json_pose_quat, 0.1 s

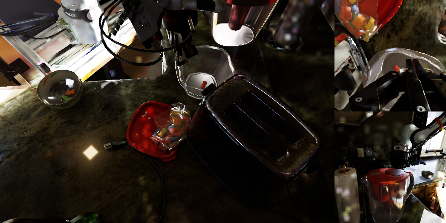R 469 -15 146, 6 0 -100, -90 44 -5, 6. Camera 687 -307 568, -30 34 -89, 75 66 0
{"arm": {"position": [0.469, -0.015, 0.146], "rotation": [0.026, -0.530, 0.847, -0.014], "gripper": 0.006}}

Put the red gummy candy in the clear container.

{"arm": {"position": [0.482, 0.015, 0.142], "rotation": [0.010, -0.523, 0.852, -0.012], "gripper": 0.000}}
